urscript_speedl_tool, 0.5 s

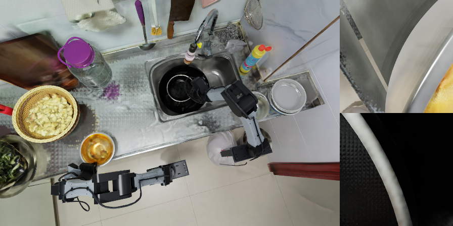R 140 1198 411, -32 90 30, 82 42 -39, 4. L -376 1036 -19, 7 85 52, 7 -53 85, 3. Camera 1085, 0 97 23, 100 0 0

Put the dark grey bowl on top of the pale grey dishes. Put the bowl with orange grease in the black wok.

speedl(in_tool([0.010, -0.021, -0.081, 0.00, -0.01, -0.02]), a=5) # right
rq_move(254) # right
speedl(in_tool([-0.012, 0.039, -0.041, 0.00, -0.01, 0.00]), a=5) # left
rq_move(255) # left
